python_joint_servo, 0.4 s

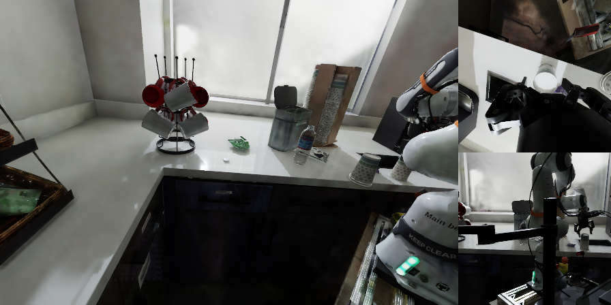R joints -83 -9 5 -145 -15 142 -39, 471 69 106, 15 -16 -98, -87 45 -20, 89. Camera -655 160 392, 68 60 -42, 70 -71 11
arm.servo_j([-1.449, -0.162, 0.085, -2.527, -0.262, 2.474, -0.686])
arm.gripper.move(0.089)

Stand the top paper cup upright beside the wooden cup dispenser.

arm.servo_j([-1.428, -0.229, 0.020, -2.558, -0.057, 2.507, -0.894])
